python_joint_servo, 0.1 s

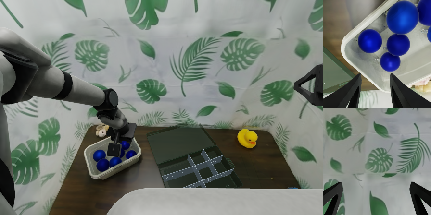R joints 50 71 126 -141 10 -68 -73, 319 -259 516, 79 -2 -61, 2 100 0, 89. L joints -75 32 -110 -70 -56 -32 -16, 439 212 132, 6 -1 -100, 12 99 0, 37. Torso joints 720. Base. Camera 62 60 708, 71 0 -71, 1 -100 0
right.servo_j([0.864, 1.245, 2.207, -2.456, 0.173, -1.193, -1.276])
right.gripper.move(0.089)
left.servo_j([-1.310, 0.551, -1.919, -1.226, -0.975, -0.567, -0.279])
left.gripper.move(0.037)
torso.move(0.720)
base.move(0.000, 0.000, 0.000)

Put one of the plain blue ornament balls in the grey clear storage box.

left.servo_j([-1.310, 0.552, -1.920, -1.227, -0.969, -0.567, -0.287])
left.gripper.move(0.038)
